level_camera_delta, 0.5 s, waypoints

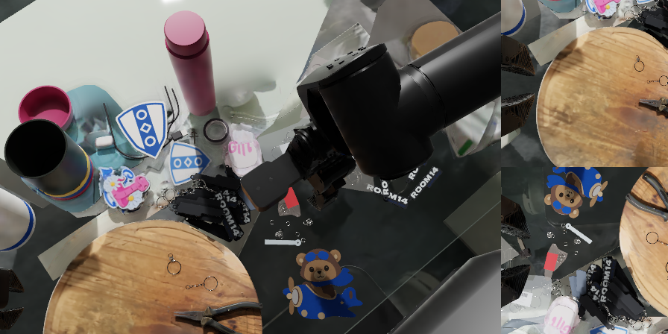R 89 835 212, -6 100 -5, -57 1 82, 34. L -354 826 34, 26 97 3, 8 1 -100, 23. Camera 976, 0 96 28, 100 0 0

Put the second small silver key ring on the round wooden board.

R527496515502506499501 L500500500500501501501
